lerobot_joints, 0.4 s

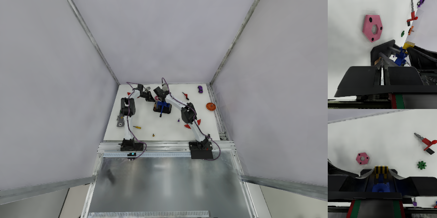R joints 42 136 121 -42 38 41, 476 4 112, 73 -17 -66, -21 -98 2, 40. L joints -6 140 111 -43 51 -18, 471 119 55, 12 -79 -60, 1 -60 80, 0. Camera -146 2 970, 49 1 -87, -1 -100 -2
{"right_j1.pos": 41.8, "right_j2.pos": 135.5, "right_j3.pos": 121.3, "right_j4.pos": -42.4, "right_j5.pos": 38.3, "right_j6.pos": 41.5, "right_grip.pos": 46, "left_j1.pos": -5.5, "left_j2.pos": 140.4, "left_j3.pos": 111.0, "left_j4.pos": -42.6, "left_j5.pos": 50.9, "left_j6.pos": -18.2, "left_grip.pos": 0}

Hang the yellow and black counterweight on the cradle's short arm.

{"right_j1.pos": 41.6, "right_j2.pos": 136.4, "right_j3.pos": 121.0, "right_j4.pos": -42.5, "right_j5.pos": 35.3, "right_j6.pos": 42.7, "right_grip.pos": 0, "left_j1.pos": -5.5, "left_j2.pos": 140.4, "left_j3.pos": 111.0, "left_j4.pos": -42.6, "left_j5.pos": 50.9, "left_j6.pos": -18.2, "left_grip.pos": 0}
